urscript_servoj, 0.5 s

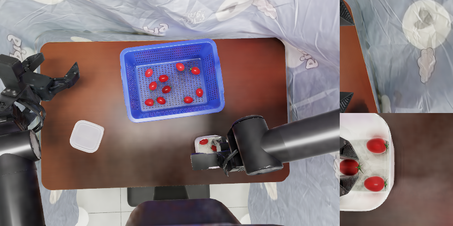R joints -48 -37 127 -114 -48 57 -26, 47 -179 33, 0 1 -100, 100 8 0, 27. L joints 25 8 20 -104 -4 16 -35, 369 342 162, 77 -21 -60, -28 -96 -2, 103. Camera 169 23 788, 2 -3 -100, -2 -100 3
servoj([-0.8375, -0.6508, 2.2107, -1.9861, -0.8440, 1.0007, -0.4563]) # right
rq_move(188) # right
servoj([0.4390, 0.1317, 0.3561, -1.8127, -0.0769, 0.2836, -0.6037]) # left
rq_move(0) # left

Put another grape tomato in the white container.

servoj([-0.8275, -0.6461, 2.2141, -1.9707, -0.8359, 0.9906, -0.4569]) # right
rq_move(151) # right
